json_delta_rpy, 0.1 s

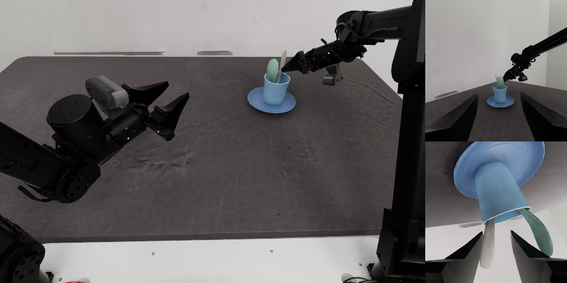R 545 -235 114, 42 71 -57, -71 65 29, 37. L 282 75 194, 68 -71 18, -72 -70 -1, 58. Camera -157 16 470, 73 -4 -68, -3 -100 2

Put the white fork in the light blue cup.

{"right": {"position": {"x": -7.6, "y": -12.1, "z": 9.8}, "grip": 0.44}}
